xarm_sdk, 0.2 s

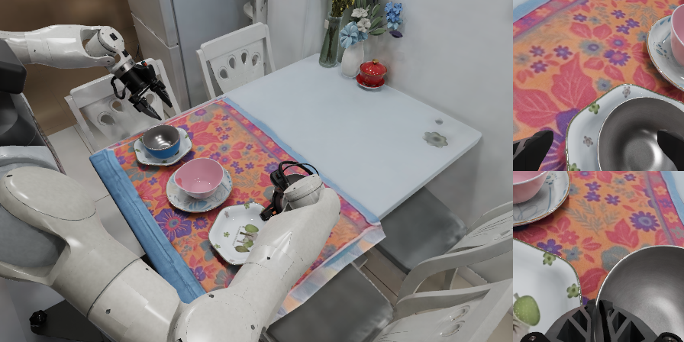R 454 -217 115, 22 62 -76, 98 -15 16, 4. L 406 296 140, 29 -56 -78, -81 -58 11, 79. Camera 66 -593 832, 43 52 -74, 77 -64 0
right.set_servo_cartesian([453.6, -216.9, 114.8, 167.9, -39.3, 88.9])
right.set_gripper_position(42)
left.set_servo_cartesian([405.8, 295.6, 139.7, 172.0, -38.3, -49.6])
left.set_gripper_position(811)

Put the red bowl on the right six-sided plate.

right.set_servo_cartesian([361.7, -207.8, 111.9, 170.5, -37.9, 105.7])
right.set_gripper_position(0)
left.set_servo_cartesian([406.0, 295.8, 139.9, 172.0, -38.3, -49.6])
left.set_gripper_position(823)
